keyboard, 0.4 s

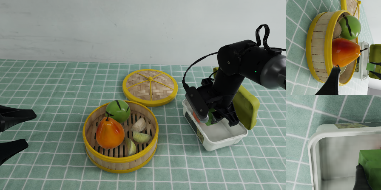R 206 429 396, 5 98 18, -32 -16 93, 33. L -239 348 269, 60 43 67, 41 -89 20, 80. Camera 530, 2 67 74, 100 -2 0

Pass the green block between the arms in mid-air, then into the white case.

R> d9 f35 w6 k3 e1 l1 x6
